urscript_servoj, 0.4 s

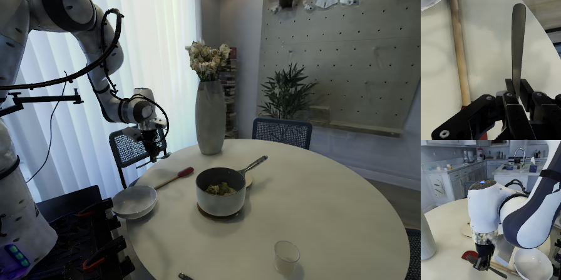R joints 22 29 10 -128 -11 157 33, 454 303 113, 0 2 -100, -14 99 2, 9. Camera 188 -584 584, 52 76 -39, 82 -57 -2
servoj([0.3853, 0.5045, 0.1777, -2.2270, -0.1939, 2.7381, 0.5705])
rq_move(228)

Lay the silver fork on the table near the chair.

servoj([0.5024, 0.7852, 0.1166, -1.9551, -0.2104, 2.7376, 0.6740])
rq_move(255)
